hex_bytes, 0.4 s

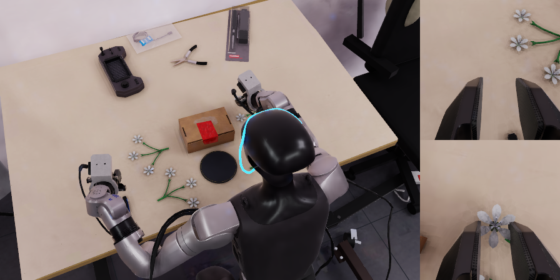R 100 1025 847, -46 67 58, 79 2 61, 22. L -266 976 550, -4 58 82, 100 -1 5, 27. Camera 1070, 0 83 56, 100 0 0

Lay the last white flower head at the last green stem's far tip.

7F1802805800800800DBA800800800800800800AC5
